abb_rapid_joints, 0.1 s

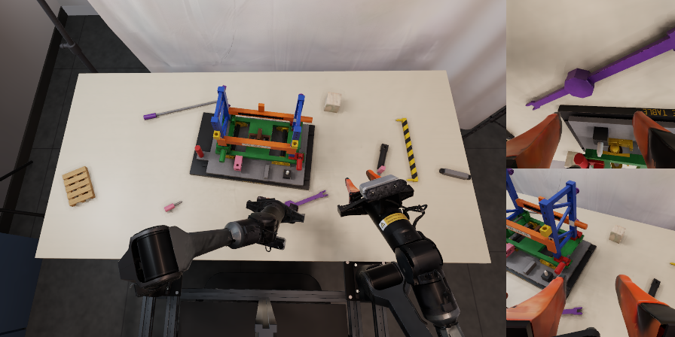R joints 19 35 -36 -2 37 2, 218 -230 287, 82 22 -52, 29 -96 5, 50. L joints -62 108 -59 37 29 93, 202 -53 75, 44 -24 -87, 26 96 -14, 65. Camera 2 -3 980, 33 3 -94, 2 -100 -3
T_ROB_R: MoveAbsJ [18.7,35.4,-35.7,-2.0,36.8,1.9], vmax, fine, tool0;
T_ROB_R: g_MoveTo 50.1;
T_ROB_L: MoveAbsJ [-61.9,108.0,-59.5,36.8,29.2,93.1], vmax, fine, tool0;
T_ROB_L: g_MoveTo 65.1;

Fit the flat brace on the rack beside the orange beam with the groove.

T_ROB_R: MoveAbsJ [19.2,35.0,-35.3,-2.6,35.5,2.8], vmax, fine, tool0;
T_ROB_R: g_MoveTo 50.4;
T_ROB_L: MoveAbsJ [-65.5,113.3,-63.2,40.7,31.4,98.7], vmax, fine, tool0;
T_ROB_L: g_MoveTo 65.5;
